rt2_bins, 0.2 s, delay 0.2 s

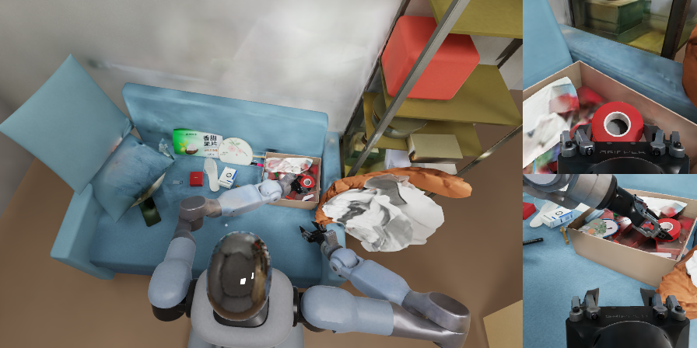R 396 -235 162, 69 37 -62, 47 -88 0, 60. L 640 -245 124, 52 -64 -57, -79 -61 -4, 70. Camera -105 -42 1425, 51 2 -86, 8 -100 2

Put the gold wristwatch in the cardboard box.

0 128 128 128 128 128 128 107 127 128 128 128 128 128 48
